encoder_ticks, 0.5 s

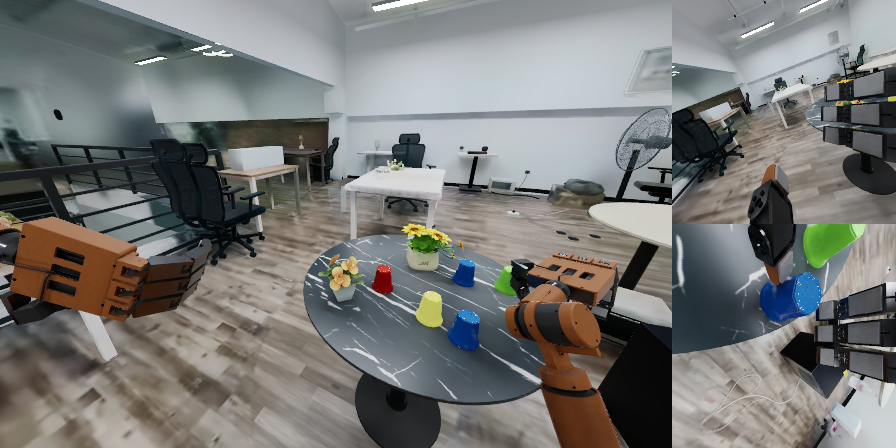R joints 131 -80 -95 -99 -60 73 30, 579 -575 61, 0 1 -100, 34 94 0, 65, tips -132 -48 136, -166 -121 132, -144 -150 129, -120 -176 117. L joints -136 -39 -102 100 -125 -112 -67, 492 404 242, 94 27 -19, 32 -90 29, 87, tips -133 50 136, -179 148 125, -153 175 125, -127 201 113. Torso joints 299. Base. Camera 75 0 515, 92 1 -38, 1 -100 -1
3539,1134,966,923,1360,2875,2388,65,-132,-48,136,-166,-121,132,-144,-150,129,-120,-176,117,497,1604,888,3189,620,779,1283,87,-133,50,136,-179,148,125,-153,175,125,-127,201,113,299,0,0,2048

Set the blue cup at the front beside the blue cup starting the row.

3559,1122,962,914,1357,2888,2356,73,-132,-45,138,-176,-128,131,-154,-158,128,-129,-184,115,497,1604,888,3189,620,779,1283,86,-133,49,136,-180,148,125,-154,176,125,-128,201,113,299,0,0,2048
